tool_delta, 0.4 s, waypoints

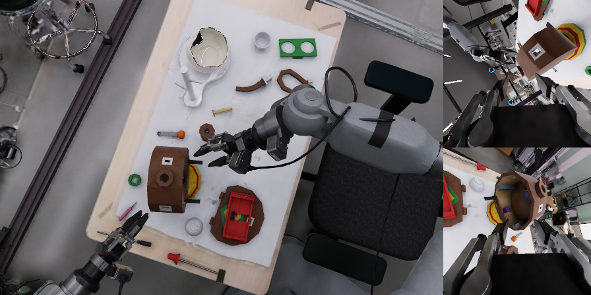R -40 845 84, -76 60 -24, -64 -66 40, 55. L -187 803 -56, 59 26 76, -45 89 5, 56. Camera 1037, 1 99 13, 100 -1 0

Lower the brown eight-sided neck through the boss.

R475501497518496452501 L500500500500500500501
